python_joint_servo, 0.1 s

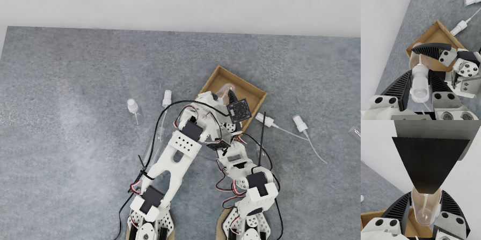R joints -22 13 60 -82 -54, 266 -31 143, 93 32 19, 17 -82 54, 37. L joints 23 -6 -5 58 -130, 240 -22 170, 61 -34 -72, -78 -40 -47, 21. Camera -6 50 848, 29 1 -96, 5 -100 1
right.servo_j([-0.387, 0.230, 1.048, -1.424, -0.951])
right.gripper.move(0.037)
left.servo_j([0.404, -0.105, -0.080, 1.015, -2.267])
left.gripper.move(0.021)

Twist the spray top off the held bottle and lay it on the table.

right.servo_j([-0.393, 0.223, 1.049, -1.433, -0.952])
right.gripper.move(0.000)
left.servo_j([0.403, -0.106, -0.079, 1.011, -1.974])
left.gripper.move(0.000)
